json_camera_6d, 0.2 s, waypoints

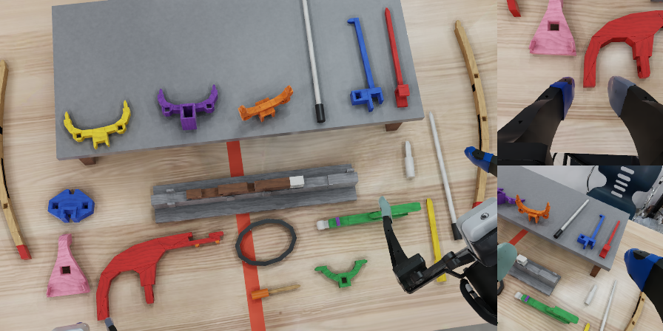R 189 16 613, -44 -75 49, 84 -54 -6, 99. L -197 205 742, -12 -56 82, 99 -15 5, 29. Camera 824, 0 -26 -97
{"right": {"position": [0.189, 0.016, 0.613], "rotation": [-0.307, -0.383, -0.871, 0.841, -0.537, -0.061], "gripper": 0.099}, "left": {"position": [-0.197, 0.205, 0.742], "rotation": [-0.093, -0.814, -0.573, 0.988, -0.146, 0.047], "gripper": 0.029}}

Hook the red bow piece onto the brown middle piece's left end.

{"right": {"position": [0.188, 0.014, 0.611], "rotation": [-0.307, -0.383, -0.871, 0.841, -0.537, -0.061], "gripper": 0.099}, "left": {"position": [-0.197, 0.207, 0.754], "rotation": [-0.108, -0.812, -0.573, 0.985, -0.166, 0.050], "gripper": 0.029}}
